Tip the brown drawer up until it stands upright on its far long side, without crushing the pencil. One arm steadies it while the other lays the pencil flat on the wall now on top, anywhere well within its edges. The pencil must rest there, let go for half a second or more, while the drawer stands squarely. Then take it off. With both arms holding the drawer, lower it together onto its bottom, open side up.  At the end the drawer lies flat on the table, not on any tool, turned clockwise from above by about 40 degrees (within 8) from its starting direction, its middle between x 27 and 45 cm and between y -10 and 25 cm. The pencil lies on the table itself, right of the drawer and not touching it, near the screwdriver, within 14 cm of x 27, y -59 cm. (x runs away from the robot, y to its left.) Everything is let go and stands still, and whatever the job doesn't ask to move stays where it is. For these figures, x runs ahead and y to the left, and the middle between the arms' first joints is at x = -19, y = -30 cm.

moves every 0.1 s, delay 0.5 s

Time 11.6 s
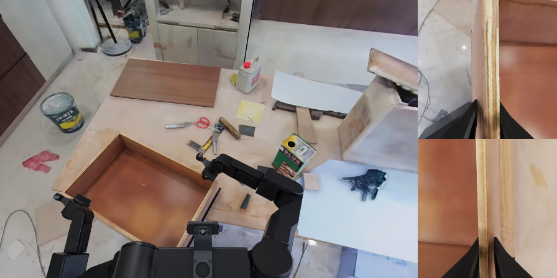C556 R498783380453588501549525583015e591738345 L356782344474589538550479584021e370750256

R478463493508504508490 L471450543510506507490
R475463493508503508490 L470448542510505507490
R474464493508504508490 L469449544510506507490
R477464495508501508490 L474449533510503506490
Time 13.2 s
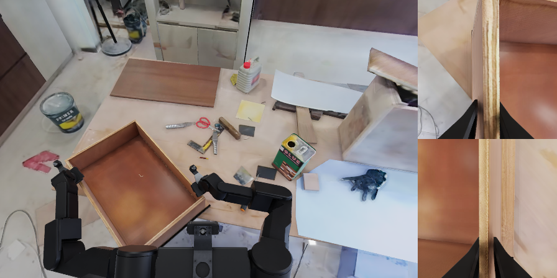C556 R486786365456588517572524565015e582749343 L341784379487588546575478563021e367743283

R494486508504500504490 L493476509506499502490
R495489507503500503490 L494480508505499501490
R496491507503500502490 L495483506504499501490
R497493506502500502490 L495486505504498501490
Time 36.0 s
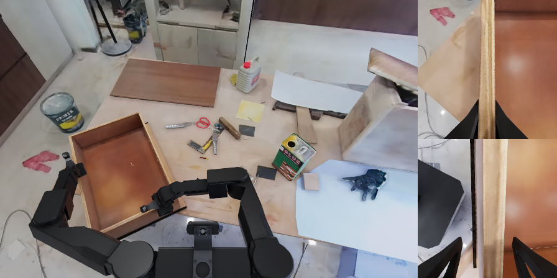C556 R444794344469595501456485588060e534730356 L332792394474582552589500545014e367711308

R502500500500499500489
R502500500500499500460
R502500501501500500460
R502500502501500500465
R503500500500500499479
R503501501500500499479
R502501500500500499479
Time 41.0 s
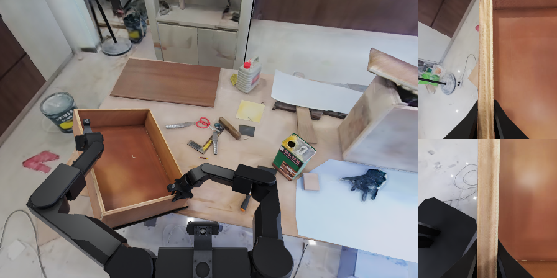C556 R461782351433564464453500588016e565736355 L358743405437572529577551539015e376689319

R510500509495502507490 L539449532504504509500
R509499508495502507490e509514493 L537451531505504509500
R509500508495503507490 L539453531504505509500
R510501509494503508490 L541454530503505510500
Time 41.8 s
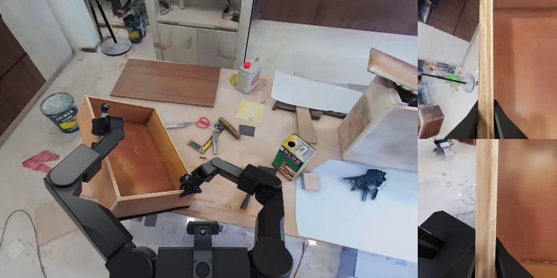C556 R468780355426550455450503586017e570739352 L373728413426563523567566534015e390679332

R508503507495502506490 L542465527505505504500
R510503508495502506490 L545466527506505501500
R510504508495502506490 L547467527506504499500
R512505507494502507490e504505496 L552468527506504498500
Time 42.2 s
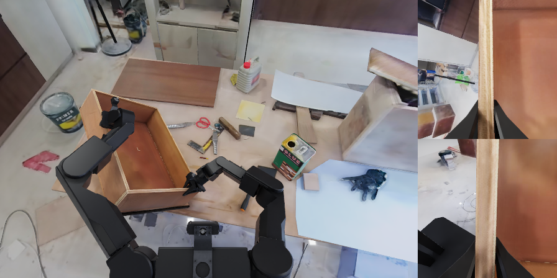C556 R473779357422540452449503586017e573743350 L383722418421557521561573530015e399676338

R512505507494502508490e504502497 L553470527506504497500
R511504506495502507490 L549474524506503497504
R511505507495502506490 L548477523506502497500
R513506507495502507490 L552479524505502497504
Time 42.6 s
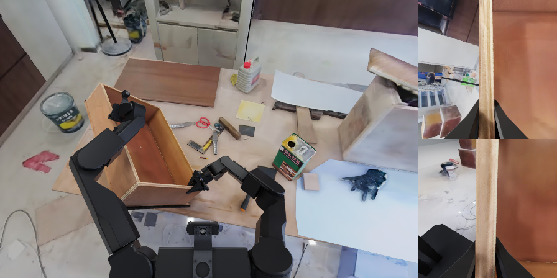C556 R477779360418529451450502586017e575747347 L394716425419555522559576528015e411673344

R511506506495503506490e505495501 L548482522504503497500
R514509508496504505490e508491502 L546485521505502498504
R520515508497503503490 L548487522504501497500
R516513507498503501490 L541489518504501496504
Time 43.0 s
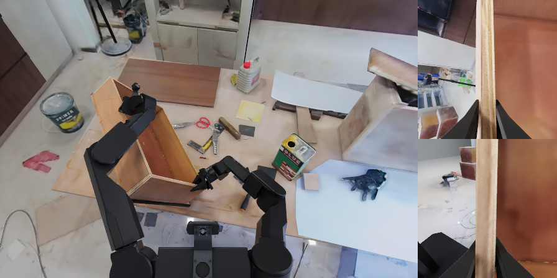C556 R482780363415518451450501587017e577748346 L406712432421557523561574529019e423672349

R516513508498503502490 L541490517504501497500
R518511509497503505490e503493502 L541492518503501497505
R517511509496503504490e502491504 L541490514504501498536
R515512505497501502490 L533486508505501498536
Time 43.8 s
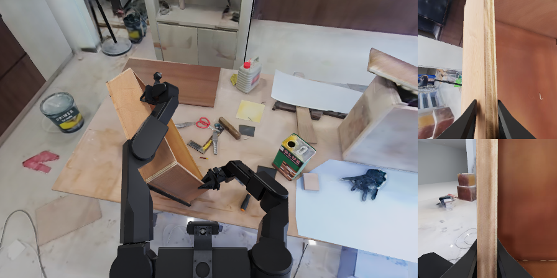C556 R491783367411493456456500590016e578748346 L433708444423558527564571530033e449677355

R511510504499499500490 L520499498506502492514
R511511504499499500490 L519499497506502492509
R510511503499500500490 L516499499506502492513
R509511503499500500490 L510500502507501492509
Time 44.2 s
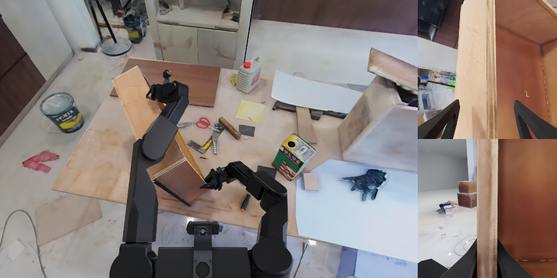C556 R493784369411487456455500589016e576747347 L441707444426560530567566534068e455676355

R509511502499501500490 L505501505507500491514
R508511502500502499490 L504503507506500491510
R507510502500503499490 L502504507506499492505
R508508504500503499490 L501506506505499493500
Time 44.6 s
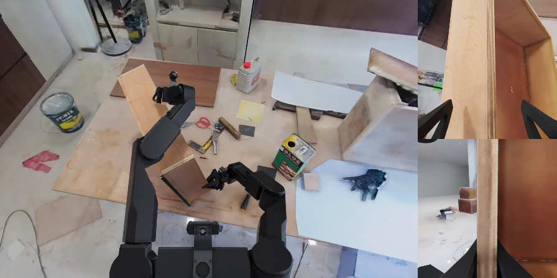C556 R495785370413480456455500589016e574747347 L451708442433564537574557536085e455674354

R508508504500504499490e502498501 L499506504503499495500
R508509505499504499490e502498500 L499503504501498497500e507500500
R508510504500502498490 L499501505501498498500e511499499
R505507503 L499494506504498501500
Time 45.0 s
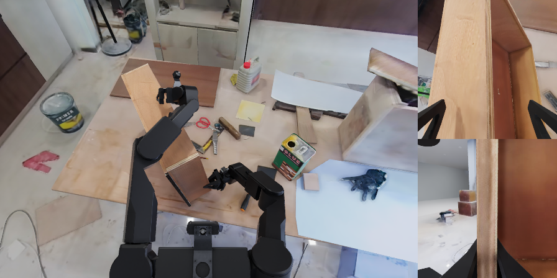C556 R496786370413478456455500589016e574747348 L456708444440567544580546538098e454674354

R504505502 L505495505503499500500
R504506502 L506497504
R504506502500502499490 L504498504
R504506502 L501500503
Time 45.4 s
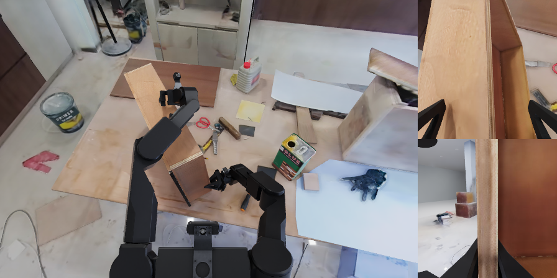C556 R498787371412477459458501591017e574747348 L457711445445570545583540540098e455675354

R503506502 L500501502
R503506502 L500500502
R503506502 L500500502
R503506502 L500500502
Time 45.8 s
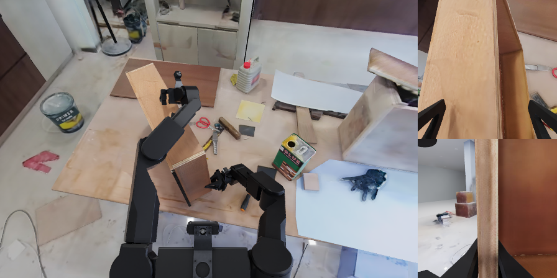C556 R498787371412477459458501591017e574747348 L459710446444568547583540540098e457675354

R504506502
R503506502
R503506502
R503506502
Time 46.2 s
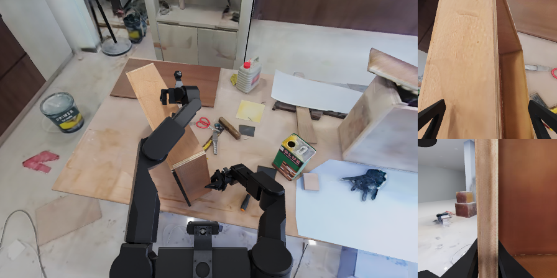C556 R498787371412477459458501591017e574747348 L459710446444568547582539541098e458676354

R503506502
R503505502
R503505502
R503506502
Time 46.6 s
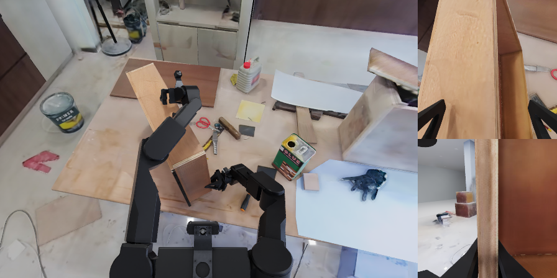C556 R498787371412477459458501591017e574747348 L459710447444568547582539541098e459676354

R503506501
R503505502
R503506502
R503506502501502499534 L497500499
R503505502501502499534 L494500497499500501500
R513502505501503498528 L490499496
R521499508502504496508 L486498496
R530495516504507493500 L478496495499497500500
R531488521505509492500 L471492496500496500500
R523486517504507495500 L473493498501496501500
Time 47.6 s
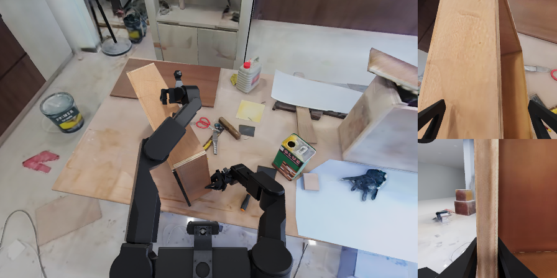C556 R499789372410480460459501591042e575747347 L460710447444568547583539540098e459676354

R520483520505508495500 L477494500502496500500
R518483524505510492500 L478495500502496499500
R519478528505512492500 L479495500502497499500
R517480528505513491500 L478495500502497498500
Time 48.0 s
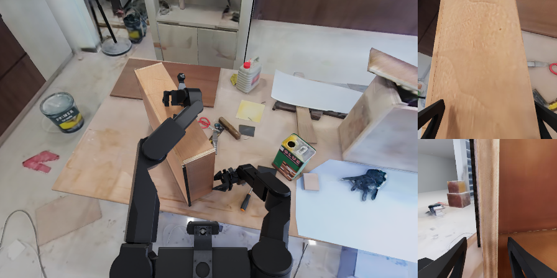C556 R509793376405493469469504595049e582746345 L461712445446570547584540537099e457675354

R509481526504513492500 L480495501503497497500
R505484523503512492500 L481495502503496497500
R500490522502512492500 L486494503503497497500e495495498
R497494523501513492500 L491494503503498497500
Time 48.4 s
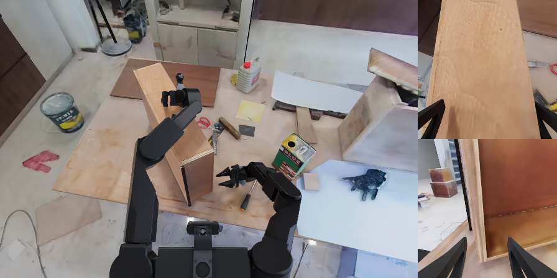C556 R518792384402507484484505599049e592743341 L460712444445569548584540538099e455675354

R492499521500513493500 L492490503504497499500
R489504518499512493500 L495491504504498498500
R486506518498512493500 L497491505505498498500
R482506519498512494500 L499491504505498497500
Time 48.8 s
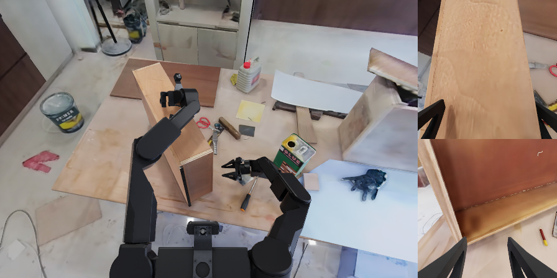C556 R522789395403523504505503600049e598742338 L459713445449571549585535538099e453674354

R476506519498512494500 L501491503504499497500
R470507518497511495500 L501491503504499497500
R468507517497511495500 L501491503504499498500
R470508520497512495500e475516506 L501493503504499498500
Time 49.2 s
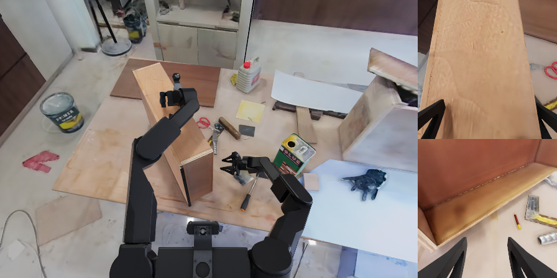C556 R521793406411538525528503596049e599743337 L459712446450571549586533540099e453674354

R471508517498511496500e473516506 L500494502504499498500
R473508516498510497500 L499495501503499498500
R480508513498507496500 L499495501503500499500
R489503509499504498500 L498495501
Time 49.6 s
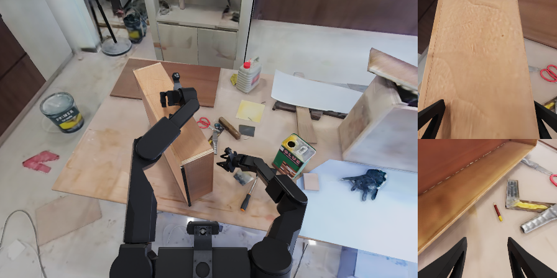C556 R516799417424551541549502587049e594746339 L460712446452571551587529541099e453675354

R490500508500504499500 L497497500
R490500510500505499500 L496497500e498495498
R486500508500503499500 L495498500e498495498
R486499507500502499500 L493495499
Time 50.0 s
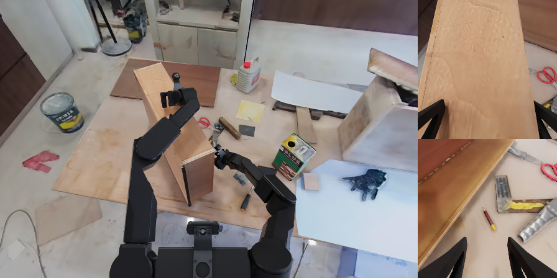C556 R508803422433556549560502580049e586750341 L460712447453571553587527542099e453675355

R490498507500502499500 L495497499501499500500
R492497508500503499500 L494497500
R490496507500503499500 L494497500
R488496507501502499500 L494498500
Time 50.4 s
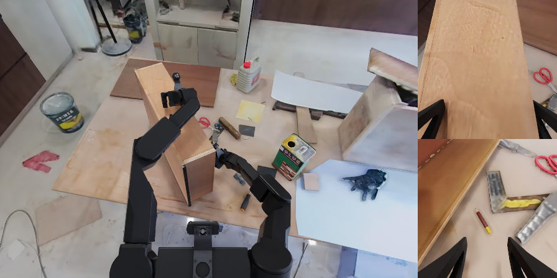C556 R506806425439560552566501575049e581751343 L461713447454571554588524542099e453675354

R488495506 L494498500
R491494504 L494498500
R494494503 L495498500
R495493503 L496499500
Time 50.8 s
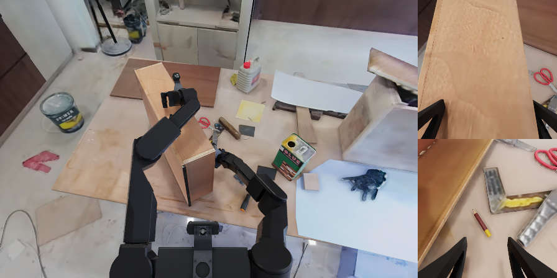C556 R505808427443562553569501572049e578752344 L461713447454570554587524542099e453675354

R494493503 L497499500
R494493503 L497499500
R494494502 L498499500
R496495502 L498499500
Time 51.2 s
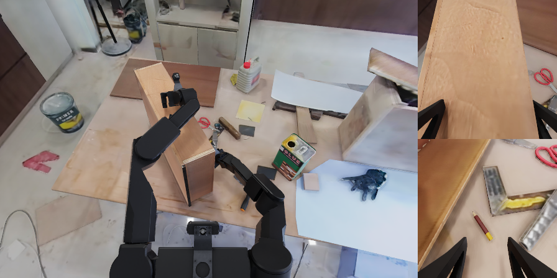C556 R504810428445563554570501571049e575752344 L461712447454570555588524542099e452674354

R498495502 L498499500
R499495502 L498499500
R499496502 L498499500
R499497501 L498499500
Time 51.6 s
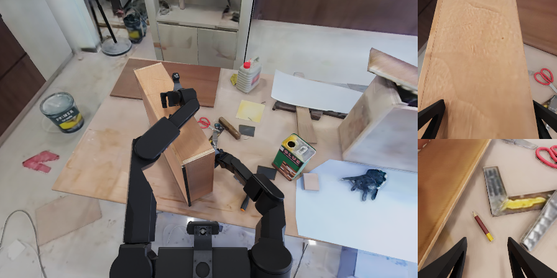C556 R503809427444563554570501571049e575752344 L461712447454570555587524542099e452674354

hold
hold
hold
hold
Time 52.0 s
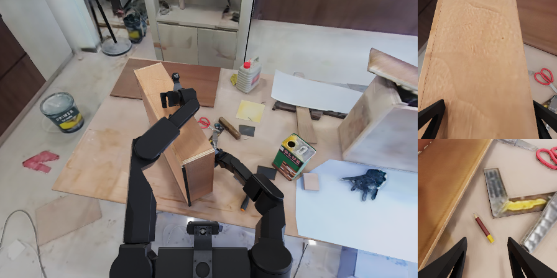C556 R503809428444563554570501571049e575752344 L460712447454570554587524542099e452674354

R496507502499498500485
R492514504499496500485
R492518508499496499492
R495522508499496498500
R503517506
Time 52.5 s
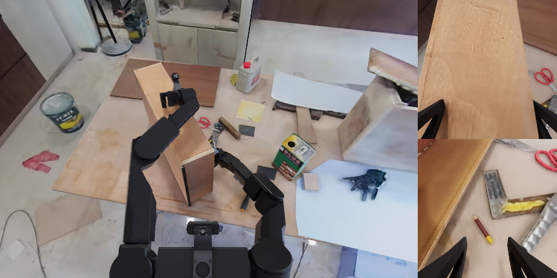C556 R503808428444563554570501571049e573752345 L460712447454571554587524542099e452674354

R505516506499500497500
R501514504499498499500
R501515506499499498500
R502510504
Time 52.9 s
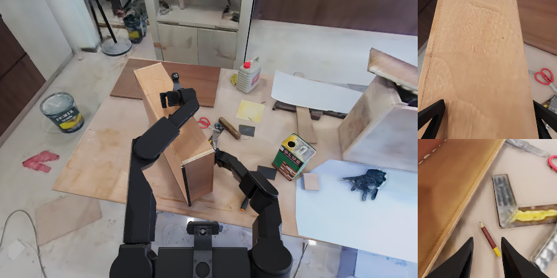C556 R496812430438561550564502577033e567750348 L460712447454571554587524542099e452674354

R505510504499501497500
R505509503
R502508503500501498500
R501507502501501498500
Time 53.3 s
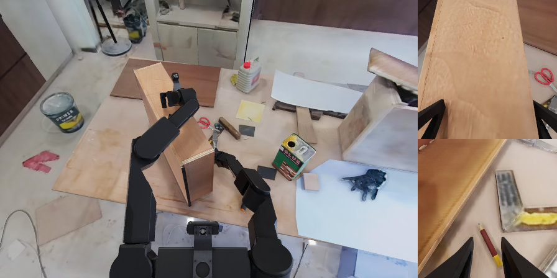C556 R495816431437561548561502579033e558748350 L460712447454571554587524542099e452674354

R504508501501502497500
R505507500
R503508497
R504509497
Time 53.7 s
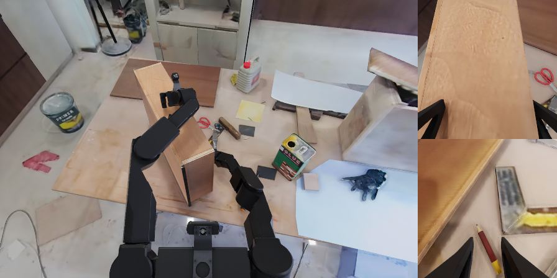C556 R494819432438562548562501579033e552746352 L460712447454571554587524542099e452674354

R503508498
R503505499
R503503500e505503499
R503502500e506503499
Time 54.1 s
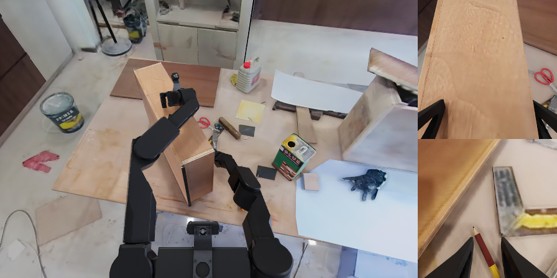C556 R495820433439562550563498578033e549746352 L460712447454571554587524542099e452674354

R503502500498505505500
R505505498
R503504497e503501500
R502505496e501500500
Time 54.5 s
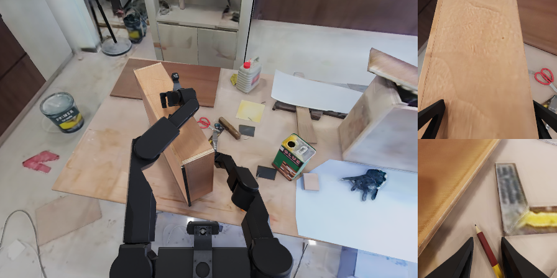C556 R494821433440564549559494581033e547746352 L460712447454571554587524542099e452674354

R502506496
R503503498
hold
hold
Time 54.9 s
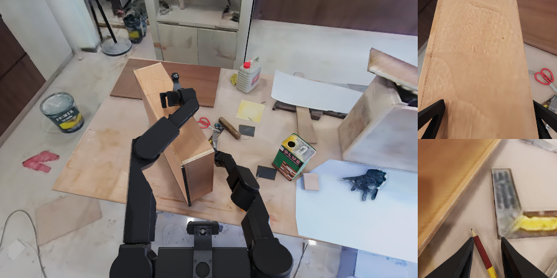C556 R494819434439561551563499577033e548746352 L460712447454571554587524542099e452674354

R499499501500501500466
R500500500500501499466
R502494499500500500481
R505488499500499500494
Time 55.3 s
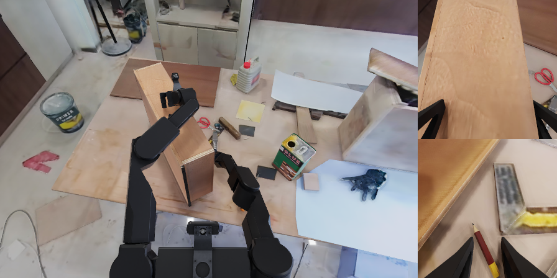C556 R495821433440563550562497579033e548746352 L460712447454571554587524542099e452674354

R509475500500499500494
R508463501501499501494
R507449498502499504494
R509443496501499503494
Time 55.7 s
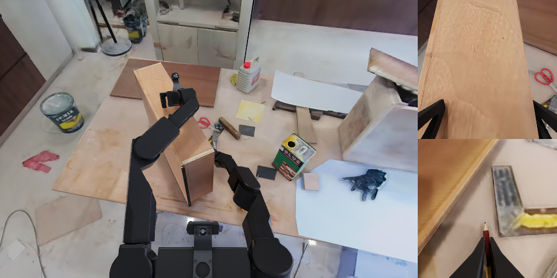C556 R495820433441562551563497577006e551746352 L460712447454571554587524542099e452674354

R510438493502497503494
R511436493503498503494
R512435491503498503494e538492488
R513435490503498502494e534492488
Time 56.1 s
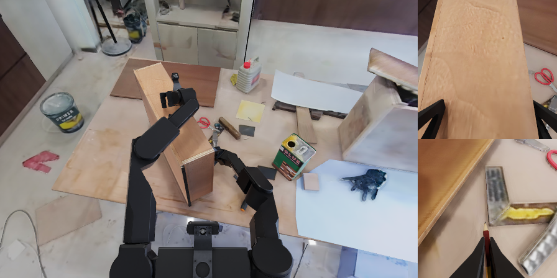C556 R502810433443565550564497577006e567746350 L460712447454571554587524542099e452674354

R514435489503499503494
R515438486502498502494
R516437485503499502494
R514431487504499502494
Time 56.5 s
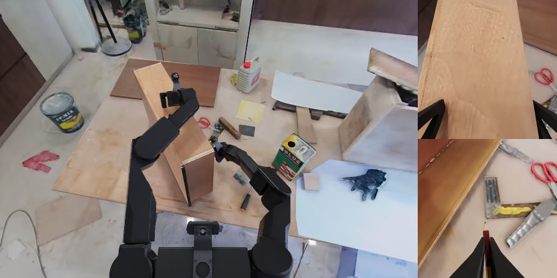C556 R510792428441566548562498578006e584743345 L460712447454571554587524542099e452674354

R510429485504498502494
R509430485504498501494
R507431483504498501494e515485494
R506431483504499501494e512486496
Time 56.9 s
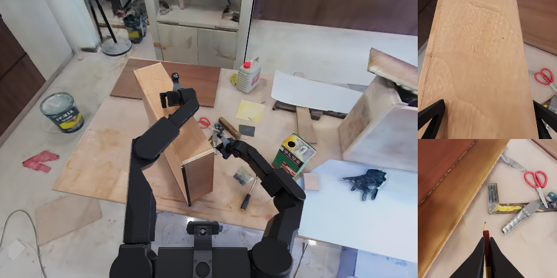C556 R517774421440565546561501579006e596740340 L460712447454571554587524542099e452674354

R500432481503499503494
R500432481503499501494
R499431481504499501494
R497432480504498501494
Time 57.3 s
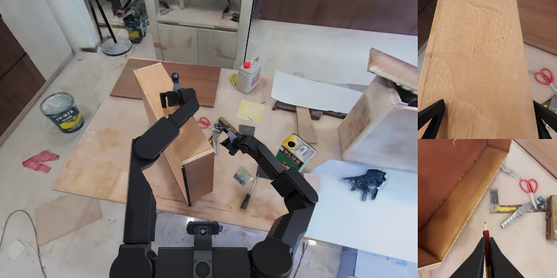C556 R522755415439565545560500580006e604734337 L460712447454571554587524542099e452674354

R494435478503498501494
R493435478504499501494
R487436476504498501494
R481438474503498501494
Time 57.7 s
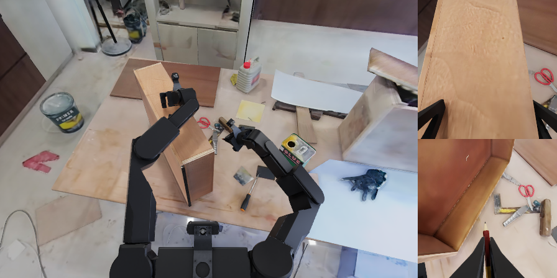C556 R523731406438565544559502580006e608728336 L460712447454571554587524542099e452674354

R468446472503497501494e488458513
R457453469503496501494e484455514
R458476474503497497494
R456494478502496498494
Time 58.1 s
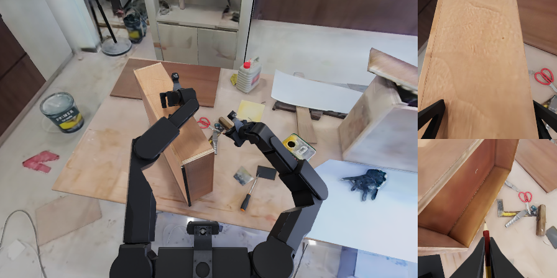C556 R522711399438565544559501580006e608718338 L460712447454571554587524542099e452674354

R458504481501497499494
R462511484e481485511
R464517484500497499494e483487510
R477514487500498496494
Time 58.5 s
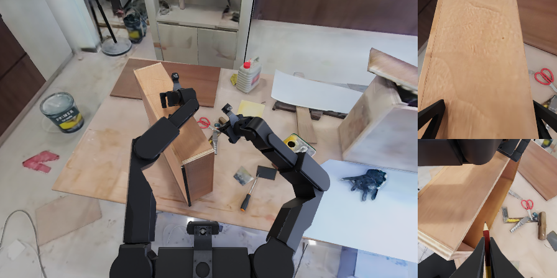C556 R511693390436562546559501581006e604706342 L460712447454571554587524542099e452674354

R481511489501498498494
R486514493
R489514493
R492513493
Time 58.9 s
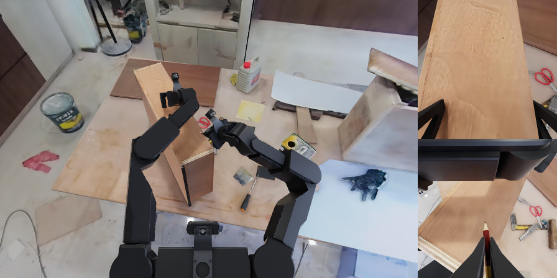C556 R499698386436562545559502581006e597704347 L460712447454571554587524542099e452674354

R494516495e499503501
R495516495e500502500
R498513496
R499509497
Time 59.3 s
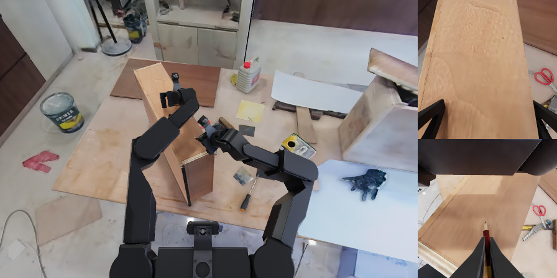C556 R493703384436562546558500581006e594703348 L460712447454571554587524542099e452674354

R500508498
R500507499
R501506499
R501504499499500499519
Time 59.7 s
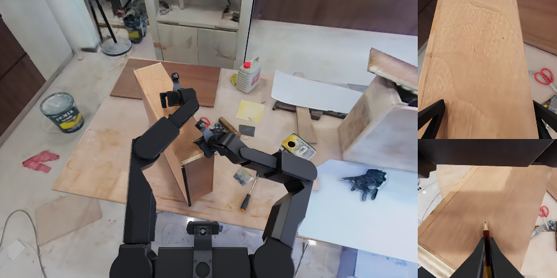C556 R491707383436562545557499582006e594704349 L460712447454571554587524542099e452674354

R501502499499500499519
R501497500499500499535
R501493500499501500522
R501492501500501500512
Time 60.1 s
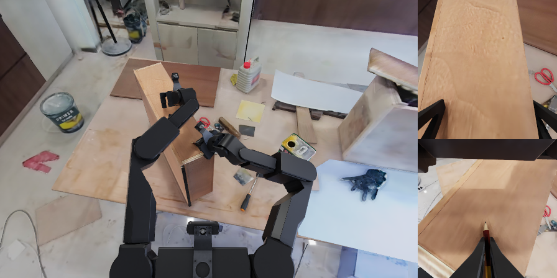C556 R491708382435562544557500582006e594705349 L460712447454571554587524542099e452674354

R500495499
R500496499
R500496499
R500497499
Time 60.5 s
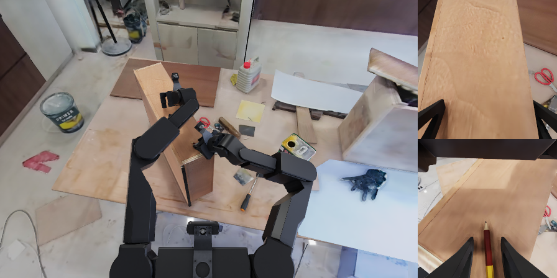C556 R491708382436562544556500583038e594705349 L460712447454571554587524542099e452674354

R500497499
R500496500
R500496499
R500496500
R499496500
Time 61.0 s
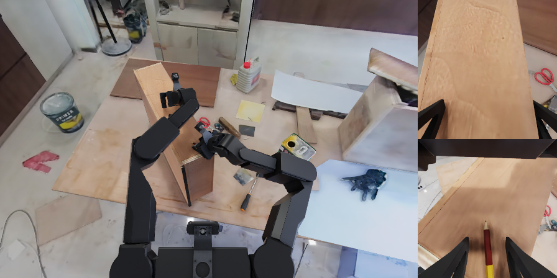C556 R491709382436563544556500583044e594705349 L460712447454571554587524542099e452674354

R499497500
hold
hold
hold
hold
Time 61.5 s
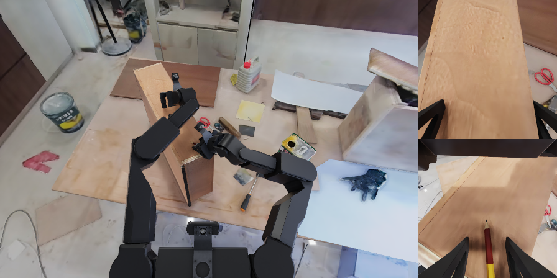C556 R491708382436563544556500583044e594704349 L460712447454571554587524542099e452674354

R501503500
R502506499
R501509498
R502511498
R503511498
R503511497
R502511497
R501510498
